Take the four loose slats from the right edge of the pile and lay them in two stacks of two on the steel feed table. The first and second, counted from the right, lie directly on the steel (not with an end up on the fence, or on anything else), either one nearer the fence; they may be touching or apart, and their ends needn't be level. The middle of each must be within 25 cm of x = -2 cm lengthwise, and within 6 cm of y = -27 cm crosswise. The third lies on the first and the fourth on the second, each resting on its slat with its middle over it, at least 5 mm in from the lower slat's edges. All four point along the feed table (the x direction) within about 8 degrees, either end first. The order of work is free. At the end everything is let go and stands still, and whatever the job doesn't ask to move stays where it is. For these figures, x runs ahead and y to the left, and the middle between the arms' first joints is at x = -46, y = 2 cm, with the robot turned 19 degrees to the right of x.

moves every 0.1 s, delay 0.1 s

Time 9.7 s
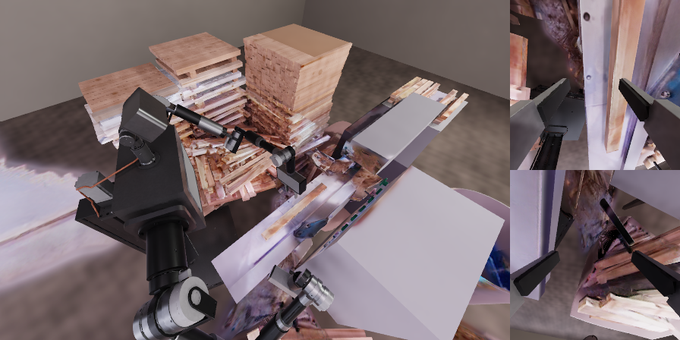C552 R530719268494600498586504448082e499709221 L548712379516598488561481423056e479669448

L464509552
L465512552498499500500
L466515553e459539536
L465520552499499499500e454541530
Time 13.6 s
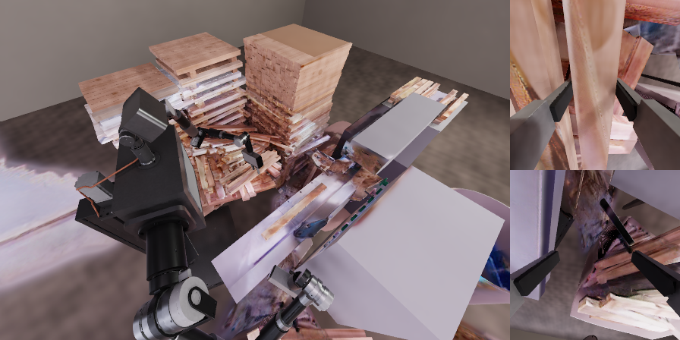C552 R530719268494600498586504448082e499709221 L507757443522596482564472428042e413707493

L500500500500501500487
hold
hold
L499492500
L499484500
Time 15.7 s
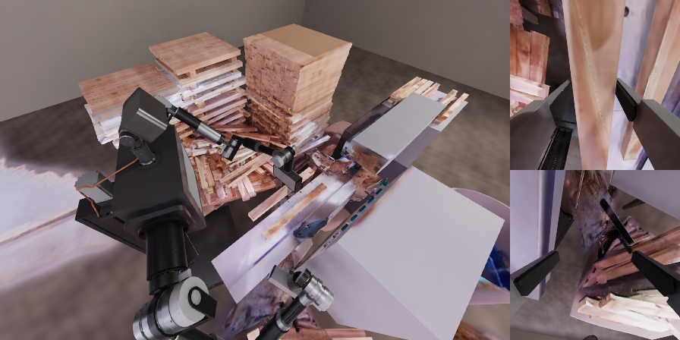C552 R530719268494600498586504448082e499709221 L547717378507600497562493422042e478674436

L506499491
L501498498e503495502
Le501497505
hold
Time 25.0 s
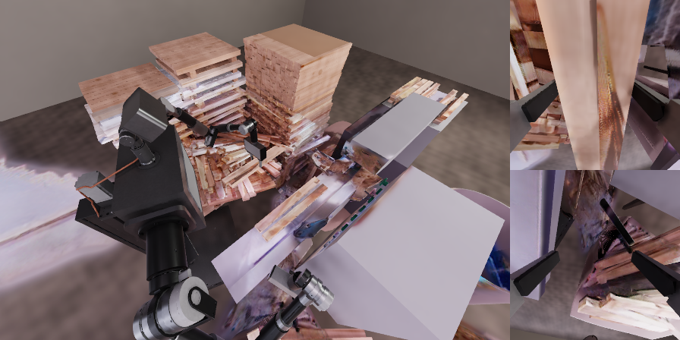C552 R530719268494600498586504448082e499709221 L510725435507599490564487424072e442698483

L533466450502502499490
L534472448
L535479446501501500490
L536485444502501500490e538478450
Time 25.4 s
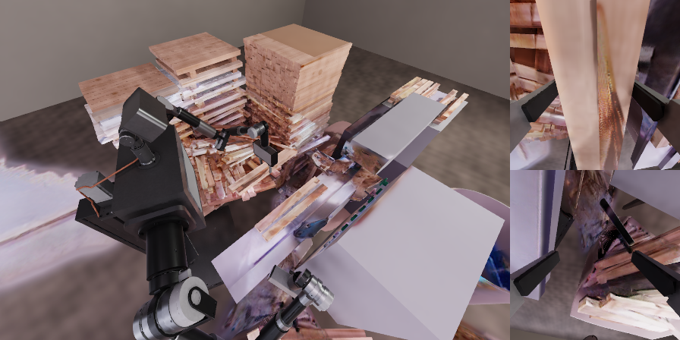C552 R530719268494600498586504448082e499709221 L524713413507599492562489422072e462689465

L536492444e532478450
L535497443501502500490
L530500451
L526500458501501500490
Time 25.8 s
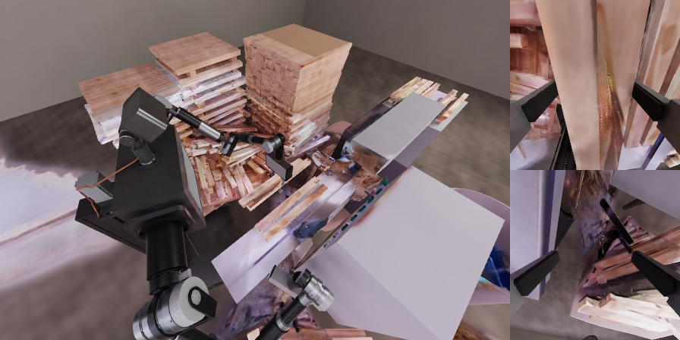C552 R530719268494600498586504448082e499709221 L539712389507600494560491421072e474680447

L518500471
L511499482501500499490
L505500492e505490498
L501499497e503494503
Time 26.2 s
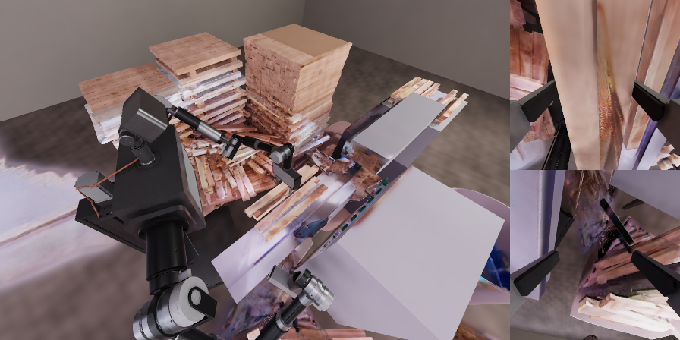C552 R530719268494600498586504448082e499709221 L544712380507600495560491420072e478674438

hold
hold
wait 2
L504501496
L508502490
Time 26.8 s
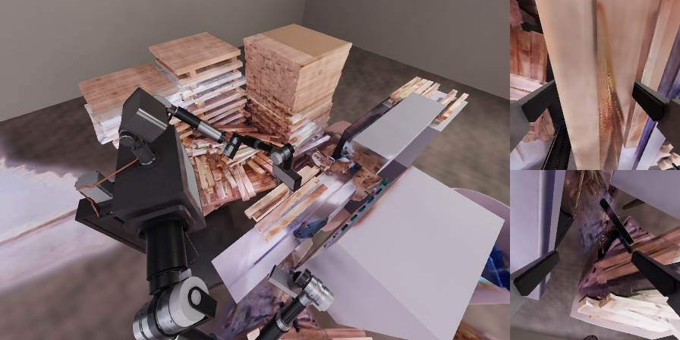C552 R530719268494600498586504448082e499709221 L545713380507600495560492421072e479671437

L515503481
L521503472
L521504471
L520506473500501500490e519445492
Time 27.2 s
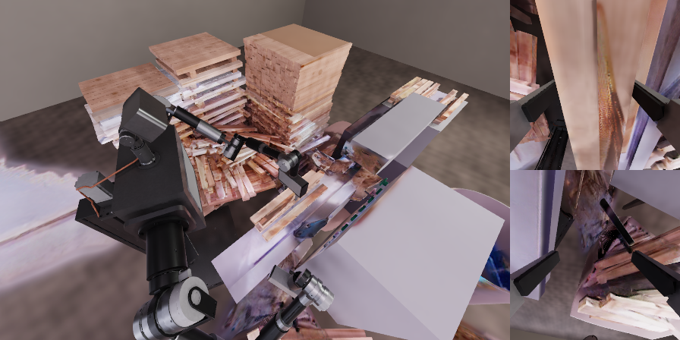C552 R530719268494600498586504448082e499709221 L552715369507600494560491421072e482663431

L514508486
L509508499
L503509498
L501507500
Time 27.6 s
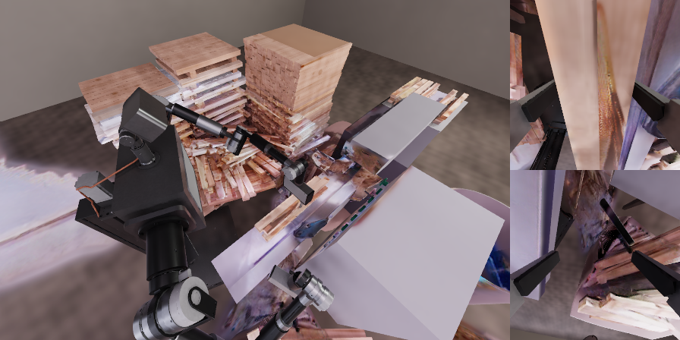C552 R530719268494600498586504448082e499709221 L556719365507600495560492420072e486652429

L500504500500500500514
L500501500500501500510
hold
hold
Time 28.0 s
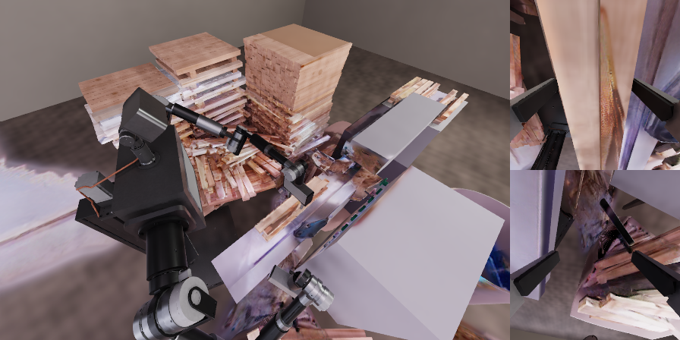C552 R530719268494600498586504448082e499709221 L556720364507600495559492420082e486651429

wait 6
L500494500
L499489501
L499477502
L499467503
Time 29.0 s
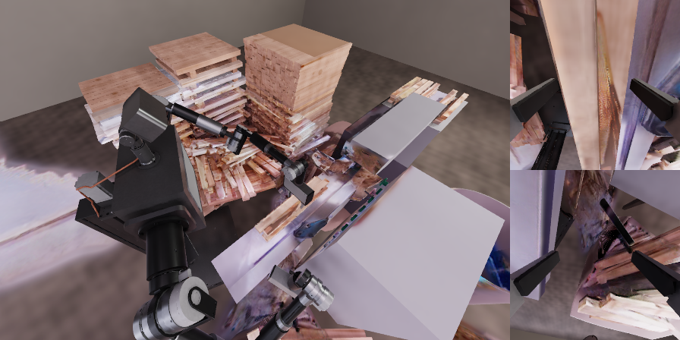C552 R530719268494600498586504448082e499709221 L556714364507600495558491419082e486650429

L498464504499500499500e500500503
L497464504498500498500e498508503
L497475501
L499485502
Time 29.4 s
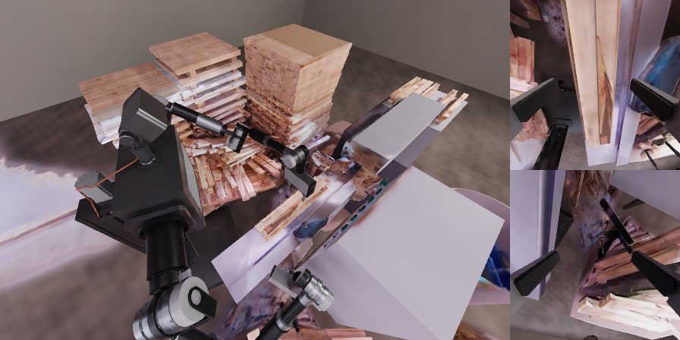C552 R530719268494600498586504448082e499709221 L555700365509599493558489419082e487649430

L500493501e499505498
L500498500e498507497
hold
hold
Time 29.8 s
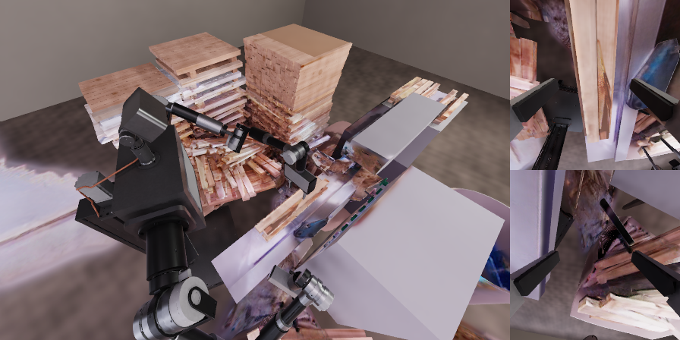C552 R530719268494600498586504448082e499709221 L555698367509599493559489420082e487649430

hold
hold
hold
hold
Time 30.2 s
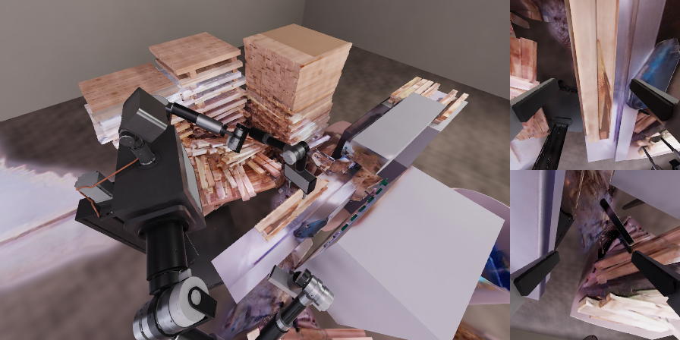C552 R530719268494600498586504448082e499709221 L555698367509599493559489420082e487649430

hold
hold
hold
hold
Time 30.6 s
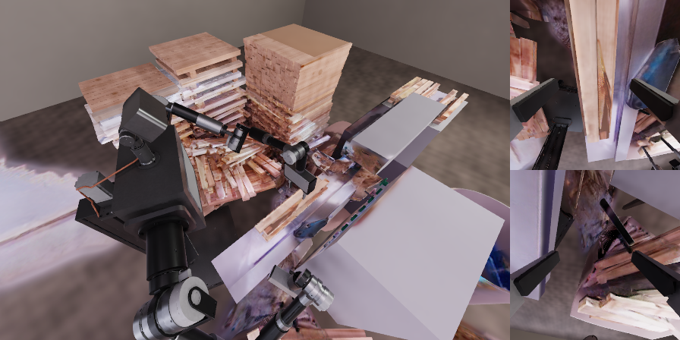C552 R530719268494600498586504448082e499709221 L555698367509599493559489420082e487649430

hold
hold
hold
hold
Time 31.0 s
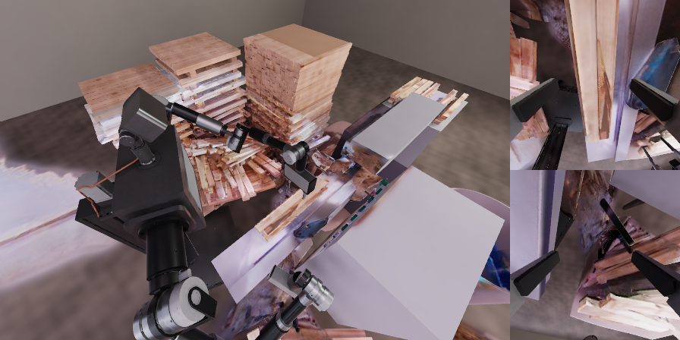C552 R530719268494600498586504448082e499709221 L555698367509599493559489420082e487649430

done
